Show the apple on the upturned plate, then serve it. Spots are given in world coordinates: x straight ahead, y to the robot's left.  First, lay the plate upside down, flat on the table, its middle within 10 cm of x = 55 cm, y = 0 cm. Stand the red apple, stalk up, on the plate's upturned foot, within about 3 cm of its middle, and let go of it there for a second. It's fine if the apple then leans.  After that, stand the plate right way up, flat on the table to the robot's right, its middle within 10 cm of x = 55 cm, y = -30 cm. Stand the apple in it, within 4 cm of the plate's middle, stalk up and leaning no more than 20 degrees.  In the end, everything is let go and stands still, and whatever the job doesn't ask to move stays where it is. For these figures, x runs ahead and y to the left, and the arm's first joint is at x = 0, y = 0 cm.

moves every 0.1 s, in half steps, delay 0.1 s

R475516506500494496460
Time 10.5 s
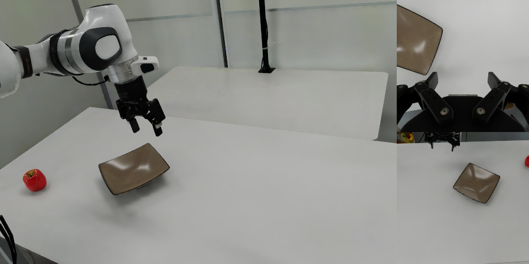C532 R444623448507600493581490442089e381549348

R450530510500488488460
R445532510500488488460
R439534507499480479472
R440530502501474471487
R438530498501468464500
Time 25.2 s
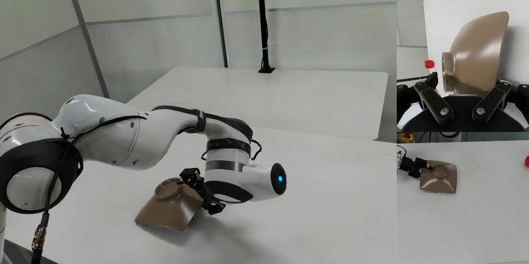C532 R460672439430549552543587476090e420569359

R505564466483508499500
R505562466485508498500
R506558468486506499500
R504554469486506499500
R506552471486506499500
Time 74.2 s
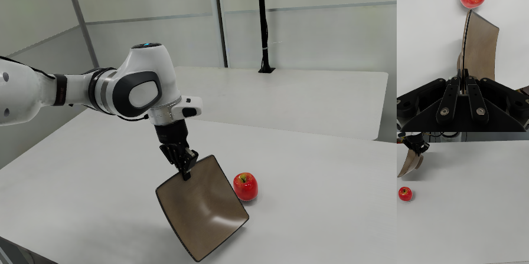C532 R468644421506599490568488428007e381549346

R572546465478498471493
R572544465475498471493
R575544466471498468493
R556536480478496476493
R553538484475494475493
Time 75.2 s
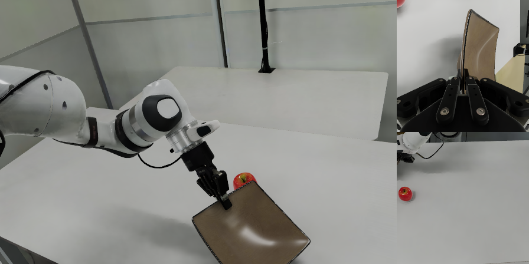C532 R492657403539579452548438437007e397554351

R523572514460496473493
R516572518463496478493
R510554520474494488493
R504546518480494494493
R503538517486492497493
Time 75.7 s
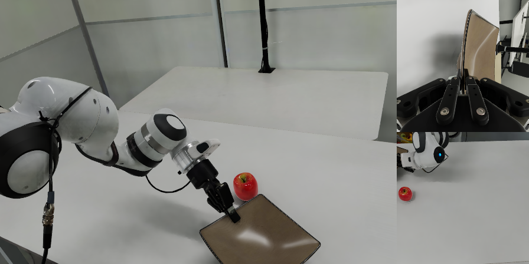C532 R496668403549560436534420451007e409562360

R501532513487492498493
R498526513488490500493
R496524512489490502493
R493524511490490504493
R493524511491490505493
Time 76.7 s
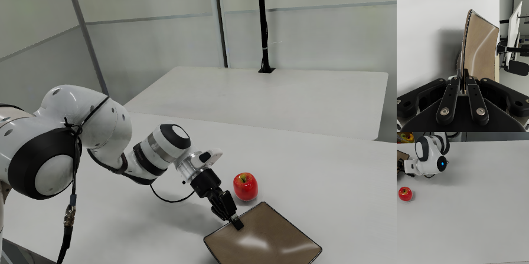C532 R497676403550555434530417453007e414567365

R491512512491490505531
R488518512495490508521
R486524511496490509508
R483530510496490509500
R485530509496490509500
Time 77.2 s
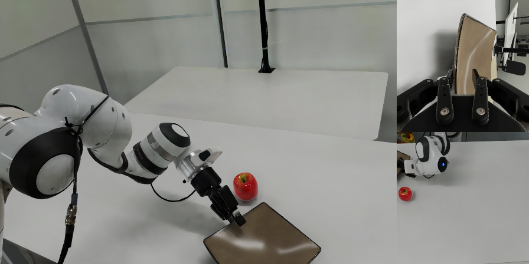C532 R498674404552553433529415455038e414568365

R488526507496492509500
R493518504500494507500
R499510503
hold
hold
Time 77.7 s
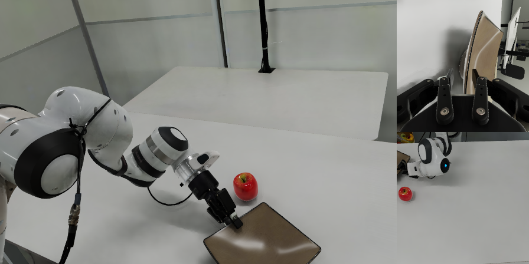C532 R496678405552554434534416458038e414569366

R502498496
R502496496
R502496496
R501496497
R499496498
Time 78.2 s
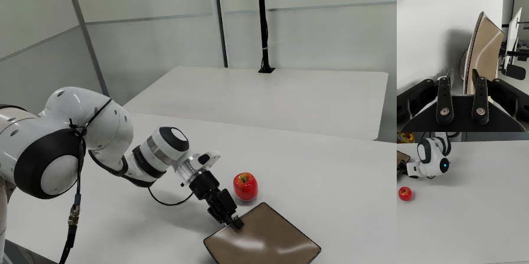C532 R496678405552555434534416457038e415569366

R497494499
R497494499
R497496499
hold
hold
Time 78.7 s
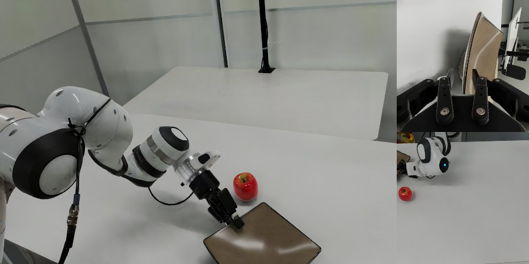C532 R496678405552555434534416457038e414568366

hold
hold
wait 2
R488490515
R479478527
R463462546
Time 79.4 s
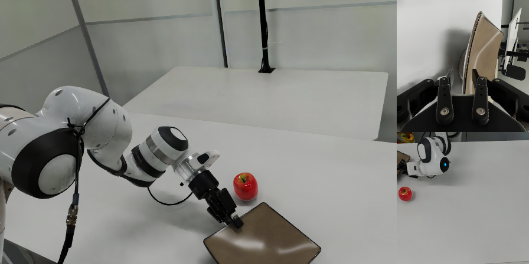C532 R496677405552555435534416457038e414568366

R451448558
R451436565502502508500
R459430570509502515500
R480446559518498526500
R500462547527496533500
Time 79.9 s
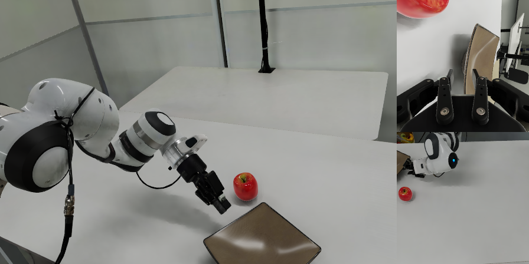C532 R490670416553558439537419456038e410566366

R513482541533494538500
R521492534535494542500
R524496535537492541500
R522498540537490541500
R519500542537490541540
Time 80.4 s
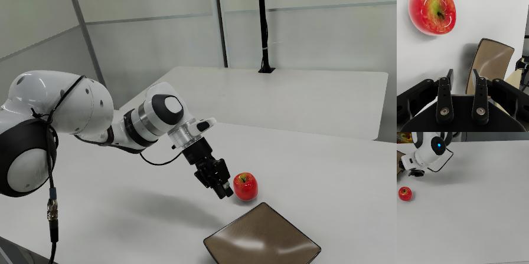C532 R492665424540581456558441444038e408561360

R520500544538490542540
R520500544538490542540
R521500546538490542540
R523502549538490542528
R524506554538488542515
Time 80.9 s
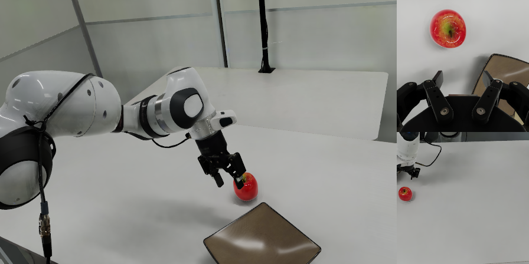C532 R496663429521596479573471439080e411561354

R527510556531492535500
R529512555524494528500
R525514553517498520500
R519512550512498519500
R515512543508500516500
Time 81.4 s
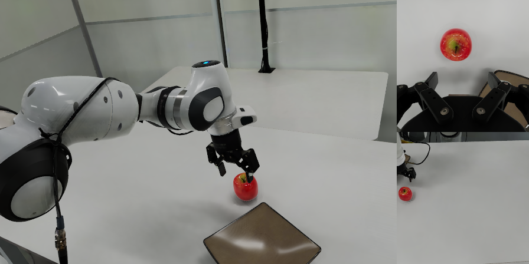C532 R500662435509599494579490440090e417564352

R510510536507500515500
R508508532505502516500
R506508529505502516500
R505508527502502515500
R502510522501502513500
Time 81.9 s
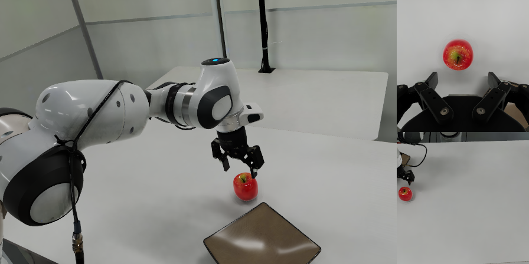C532 R503662439505600499580495441090e421568353

R498512520501502513500
R493512516500502512500
R492512514500502512500
R491512512499502510500
R493510511499502510500
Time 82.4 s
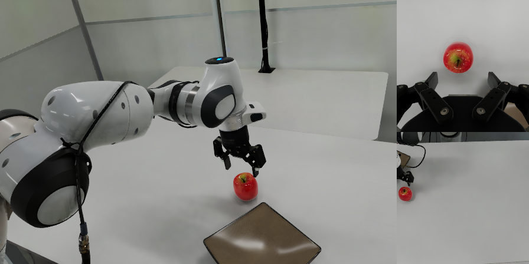C532 R504662441504600500580497441090e423569354

R497508511501502509500
R502506508
R505502504
R504500500
hold
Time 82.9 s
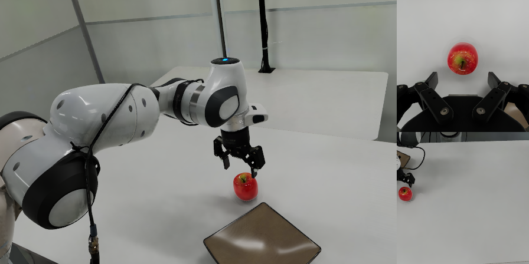C532 R503664442499600501580501440090e425571355

R501498497
R500498496
R498498497
R500498496
R498498497
R498498497
R498498497
R507520507
R517544520
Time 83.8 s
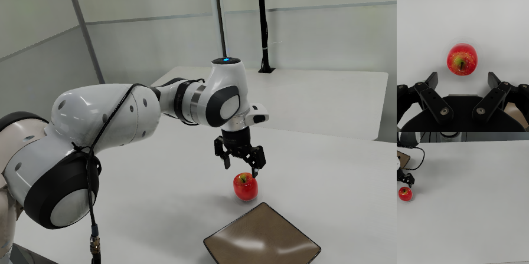C532 R504664442499600500580501440090e425572356

R521566527
R526582535
R526582531
R526576524
R525560518
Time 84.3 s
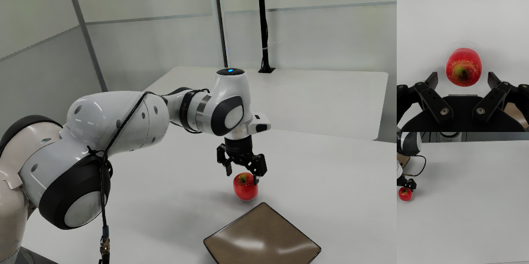C532 R504673444497600499580502440090e427576358

R523548514501500494500
R520536514500500493500
R518530515500502493500
R517522513501502494460
R517516513501502494460
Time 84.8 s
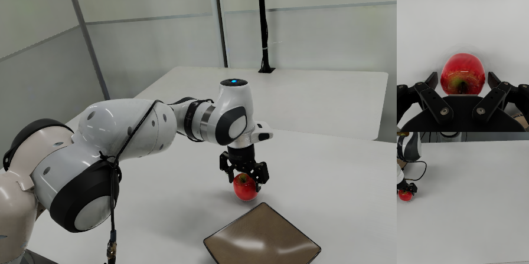C532 R505681445497600499581502441089e430579360

R517514513501502494460
R517512513501502494460
R516514511501502494460
R516514511501502494460
R513514510501502494460
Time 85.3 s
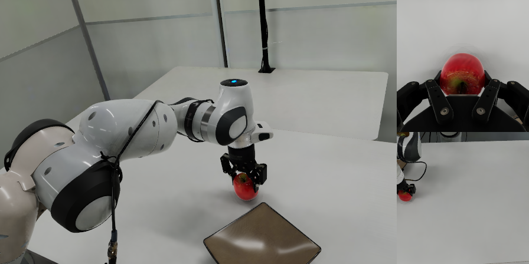C532 R505681446498600499581501441070e430580360

R510514508
R506514506
R503512505
R500510504
R499482503
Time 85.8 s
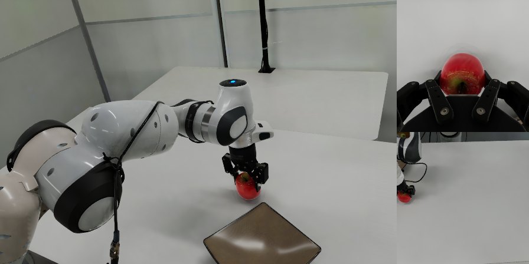C532 R507681446500600499580499441070e430580360

R498456501
R497418480
R494386459
R486398455
R477420458499498506490
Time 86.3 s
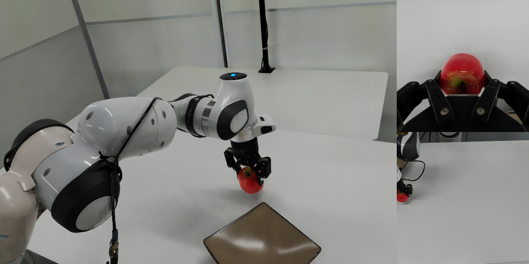C532 R510674446503600501580498439070e430579360

R469450469498498508490
R465474477498496508490
R464482480499496510490
R467482480498496508490
R472480482500496507490
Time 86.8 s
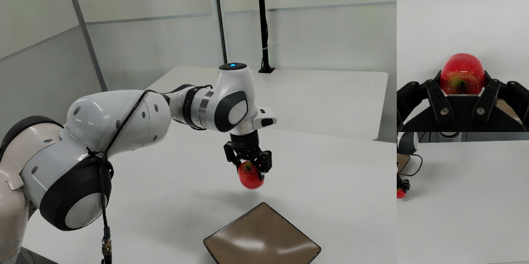C532 R510669444502600500579499439070e428576358

R481482484
R488488488
R494496494
hold
R502504503
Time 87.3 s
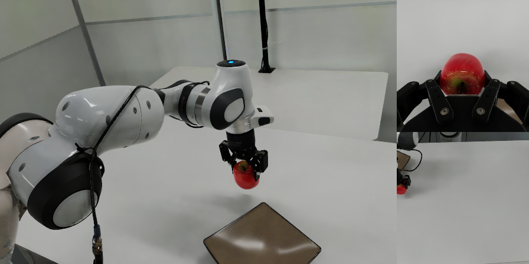C532 R506666441499600500580500440070e426573356

R505504504
R506502506
R506502506
R506502506
R506502506
R506502506
R506502506
R506492480
R506482456
R504476430
R497470408
R489470406
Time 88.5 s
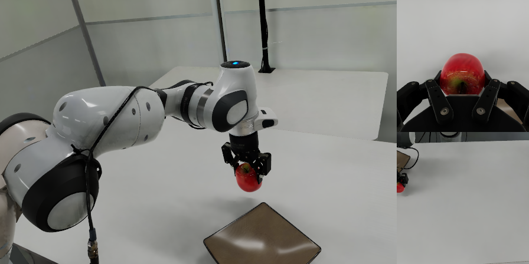C532 R508665436498600501580502440070e425571354

R483476400
R479482398
R478488396
R479494393
R480498390
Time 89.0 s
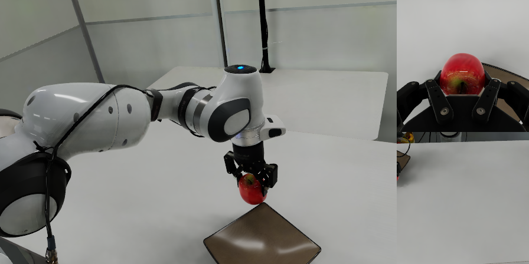C532 R509661419498600501580503440070e419564346

R479500393
R481504392
R481510392
R483512396497500495490
R484522402497500495490
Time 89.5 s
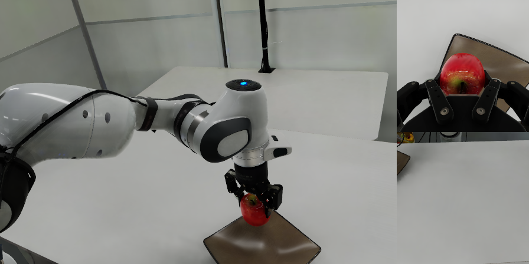C532 R508663401498600501580503440070e412559341

R485528411
R484528425
R484532444
R488530461
R488526472
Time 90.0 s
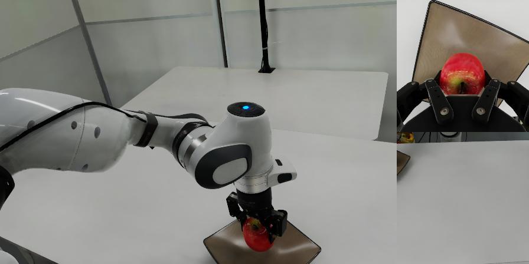C532 R507669388498600501580502440070e409556339

R490516480
R493514485
R494514487
R495516489
R496516490
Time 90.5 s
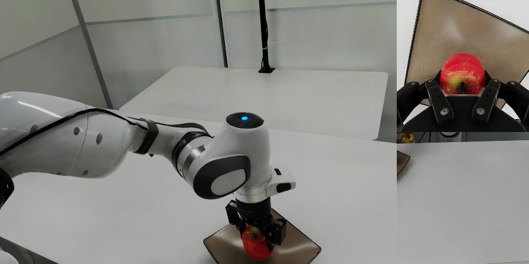C532 R506673386498600501580502440070e409556338

R499518491
R499520491
R502518492
R503514493498498497520
R503510493498498497520
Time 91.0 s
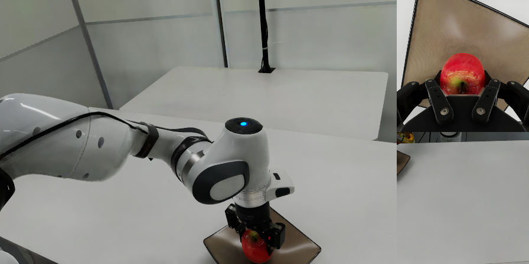C532 R506675386498600501580502440070e409557338

R503508493498498497520
R503508493496498498516
R503506493
R501506494
R501504497
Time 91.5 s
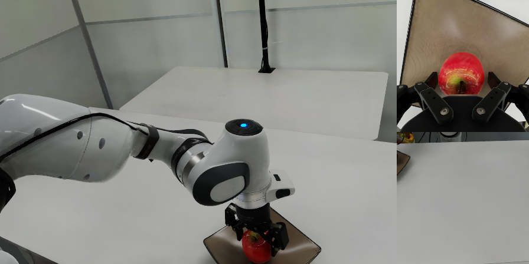C532 R506676385499600501580501440090e409557338

hold
hold
hold
hold
hold
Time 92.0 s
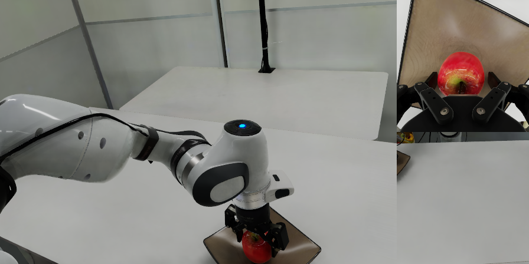C532 R506676385500600500581500441090e409557339

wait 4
R498460497
R496422493
R483382475
R463354459
R447344444
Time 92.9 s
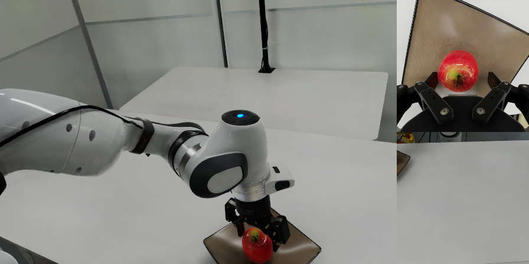C532 R507668384501600499580498440090e405555339

R436346434
R445392449
R455440469503496505500
R466482486503496505500
R474502495504496507500
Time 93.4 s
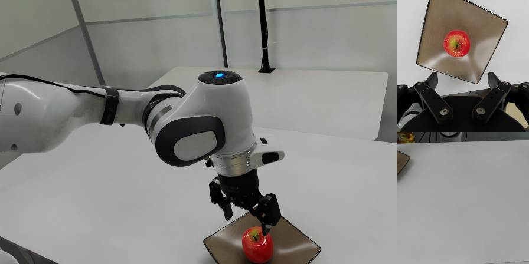C532 R502645376503600498579497439090e389549340

R479506496504496507500
R483502499506496506500
R486498497505498504500
R489496497
R493494500
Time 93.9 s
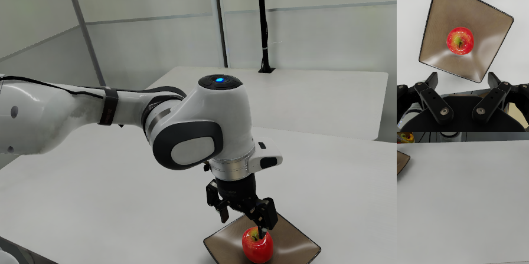C532 R499647375500600500580500440090e388549340

R494496501
R497498502
hold
hold
hold
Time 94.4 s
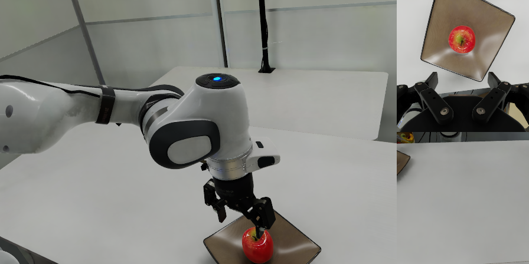C532 R498646375500600500580500440090e387549340

hold
hold
hold
hold
hold
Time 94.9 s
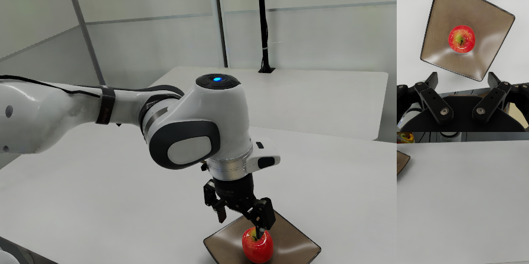C532 R498646375500600500580500440090e387549340

hold
hold
hold
hold
hold
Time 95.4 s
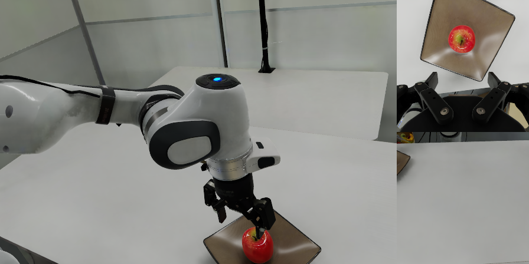C532 R498646375500600500580500440090e387549340

hold
hold
hold
hold
hold
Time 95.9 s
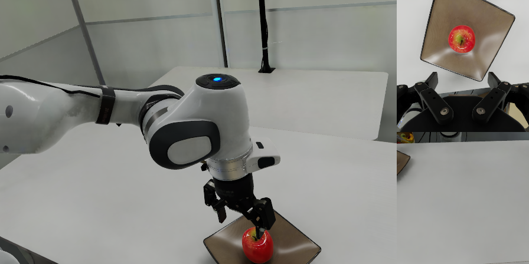C532 R498646375500600500580500440090e387549340

done
